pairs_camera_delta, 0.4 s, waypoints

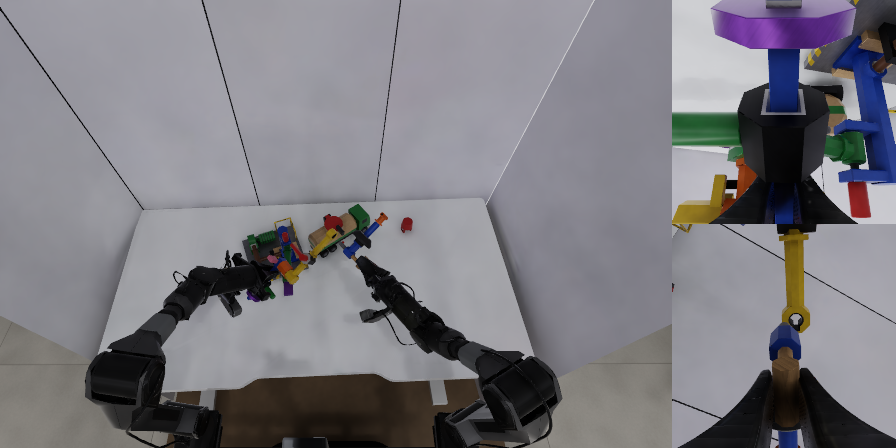R 65 93 912, -61 -65 45, -40 -24 -88, 13. L -169 127 996, 59 -2 81, -62 -66 43, 9. Camera 1071, -1 -56 -83

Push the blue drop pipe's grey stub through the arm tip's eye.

R: position x=-3 y=-6 z=-5 rotation rx=+1.5 ry=-0.7 rz=-0.1 grip=-13 | L: position x=+0 y=+0 z=+0 rotation rx=+0.0 ry=-0.1 rz=+0.1 grip=-9
